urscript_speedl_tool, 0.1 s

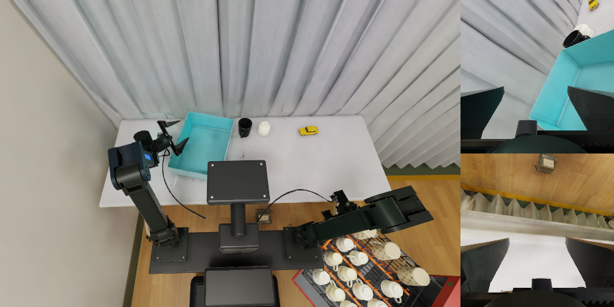R 451 956 216, -22 88 42, -95 -10 -29, 75. L -210 788 533, 71 16 69, 34 78 -53, 84. Camera 993, 0 88 47, 100 0 0

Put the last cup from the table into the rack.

speedl(in_tool([-0.137, 0.025, 0.041, -0.08, 0.01, -0.11]), a=5) # right
rq_move(24) # right
speedl(in_tool([0.000, 0.000, 0.000, 0.00, 0.00, 0.00]), a=5) # left
rq_move(0) # left
